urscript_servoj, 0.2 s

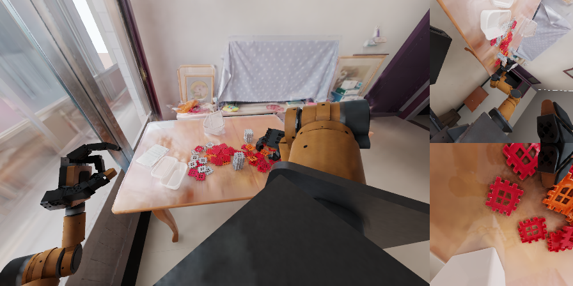R joints -110 92 8 91 109 -94 78, 392 -710 15, 11 -8 -99, -96 24 -12, 50, tips -93 -73 149, -110 -131 149, -80 -143 149, -38 -90 42, -19 -109 35. L joints -90 -103 -95 93 21 43 89, 523 40 328, -39 -92 2, 92 -39 10, 69, tips -93 70 152, -117 143 154, -92 160 151, -37 91 42, -18 109 35. Torso joints 476. Base. Head -38 42. Camera 79 -39 685, 59 -46 -66, -61 -79 0
servoj([-1.9225, 1.6027, 0.1340, 1.5862, 1.9072, -1.6425, 1.3569]) # right
rq_move(169) # right
set_thumb([-0.093, -0.073, 0.149]) # right
set_index([-0.110, -0.131, 0.149]) # right
set_middle([-0.080, -0.143, 0.149]) # right
set_ring([-0.038, -0.090, 0.042]) # right
set_little([-0.019, -0.109, 0.035]) # right
servoj([-1.5708, -1.7928, -1.6581, 1.6170, 0.3674, 0.7429, 1.5517]) # left
rq_move(138) # left
set_thumb([-0.093, 0.070, 0.152]) # left
set_index([-0.117, 0.143, 0.154]) # left
set_middle([-0.092, 0.160, 0.151]) # left
set_ring([-0.037, 0.091, 0.042]) # left
set_little([-0.018, 0.109, 0.035]) # left
set_torso([0.476])
set_base([0.000, 0.000, 0.0000])
set_head([-0.6623, 0.7329])

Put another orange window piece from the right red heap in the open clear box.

servoj([-1.9198, 1.6023, 0.1376, 1.5851, 1.9048, -1.6462, 1.3578]) # right
rq_move(172) # right
set_thumb([-0.094, -0.073, 0.150]) # right
set_index([-0.110, -0.131, 0.148]) # right
set_ring([-0.038, -0.091, 0.042]) # right
rq_move(140) # left
set_index([-0.118, 0.143, 0.154]) # left
set_base([0.000, 0.000, -0.0004])
